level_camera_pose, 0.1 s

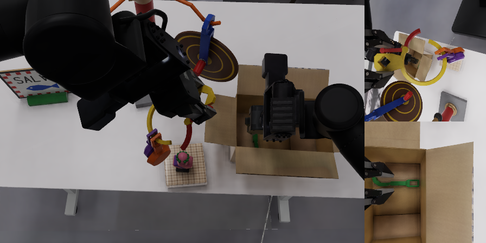R 186 781 326, 2 98 21, 100 -1 -6, 23. L 32 529 272, 49 86 17, -32 0 95, 45. Camera 861, 0 91 40, 100 0 0
R546695331502598521600499494023 L508632318549586517468500595045

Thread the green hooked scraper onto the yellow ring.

R546695331502598521600499494022 L508632318549586517468500595000
